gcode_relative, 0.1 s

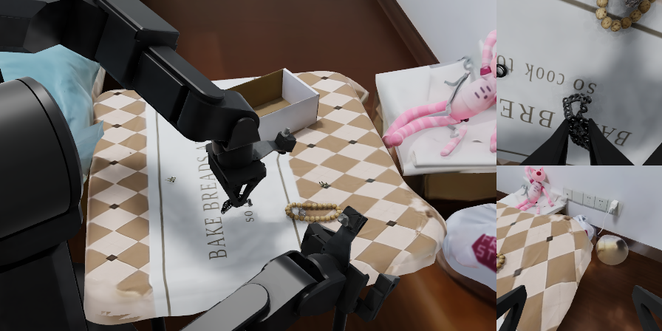R 436 -280 70, 92 0 -39, 0 -100 1, 99. L 388 -33 49, 1 1 -100, -24 -97 -2, 18. Camera -76 -633 764, 48 59 -65, 77 -63 0

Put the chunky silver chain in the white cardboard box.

T1 G91 G1 X0.0 Y0.0 Z0.0 A0.0 B0.0 C0.0 S99.1
T2 G91 G1 X0.0 Y0.0 Z0.0 A0.0 B0.0 C0.0 S0.0
